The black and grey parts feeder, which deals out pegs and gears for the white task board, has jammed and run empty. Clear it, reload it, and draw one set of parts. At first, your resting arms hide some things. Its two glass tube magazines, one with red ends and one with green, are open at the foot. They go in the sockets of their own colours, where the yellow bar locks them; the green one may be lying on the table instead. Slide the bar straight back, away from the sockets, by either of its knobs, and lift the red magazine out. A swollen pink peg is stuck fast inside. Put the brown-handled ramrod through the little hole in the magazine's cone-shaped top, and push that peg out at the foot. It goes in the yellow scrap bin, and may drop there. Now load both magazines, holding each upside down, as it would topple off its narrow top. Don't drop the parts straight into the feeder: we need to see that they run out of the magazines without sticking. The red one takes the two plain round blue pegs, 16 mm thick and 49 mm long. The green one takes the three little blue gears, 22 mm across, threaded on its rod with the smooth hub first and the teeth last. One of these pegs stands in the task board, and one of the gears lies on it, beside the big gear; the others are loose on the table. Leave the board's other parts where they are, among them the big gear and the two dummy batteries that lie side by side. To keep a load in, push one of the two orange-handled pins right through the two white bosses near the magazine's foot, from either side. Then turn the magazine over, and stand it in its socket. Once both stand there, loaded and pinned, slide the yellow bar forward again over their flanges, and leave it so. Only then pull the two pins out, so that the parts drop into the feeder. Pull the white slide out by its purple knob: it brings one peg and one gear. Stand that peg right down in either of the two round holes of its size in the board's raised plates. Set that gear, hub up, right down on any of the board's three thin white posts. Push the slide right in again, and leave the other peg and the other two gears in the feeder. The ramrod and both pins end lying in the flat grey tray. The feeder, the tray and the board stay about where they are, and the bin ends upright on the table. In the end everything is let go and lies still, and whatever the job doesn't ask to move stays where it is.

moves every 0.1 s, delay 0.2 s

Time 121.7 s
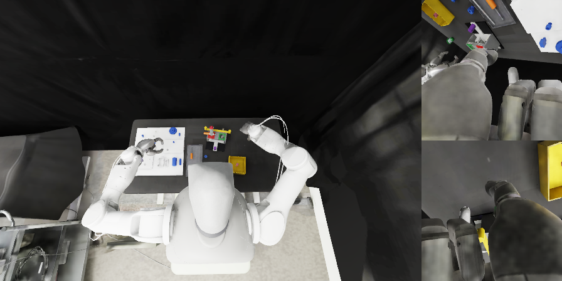C567 R560777379525597506539495408041e590678302 L416766354556582509485499599029e375708249

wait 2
R511507503501502498500e501505500
R538524508504507491500e504519501
R571542509507513484500e506535499
R594552502508516479500e508544496
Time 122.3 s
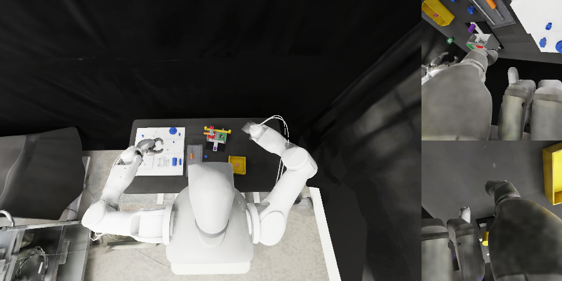C567 R565779381529595507536496407041e590680302 L416766354556582509485499599029e375708249

R601550491507515476500e508545493
R589539483505511478500e507538491
R557523484503506485500e505524492
R521508492501502494500e502509497
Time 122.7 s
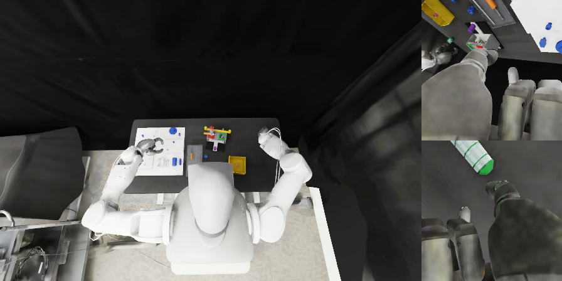C567 R603798381559581508515499401041e593695301 L416766354556582509485499599029e375708249

R504501498
hold
hold
hold
